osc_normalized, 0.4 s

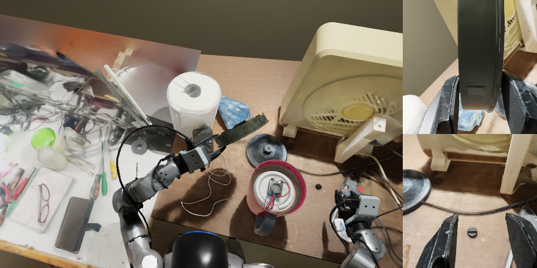R 239 -408 158, 91 -2 -42, -4 -100 -3, 37. L 327 -28 289, 58 -81 -3, -75 -52 -40, 30. Camera 41 2 937, 43 3 -90, 5 -100 0

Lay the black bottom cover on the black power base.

[0.055, -0.029, -0.274, -0.033, 0.239, 0.194, 0.12, -0.005, -0.006, -0.003, 0.465, -0.634, -0.013, 1.00]
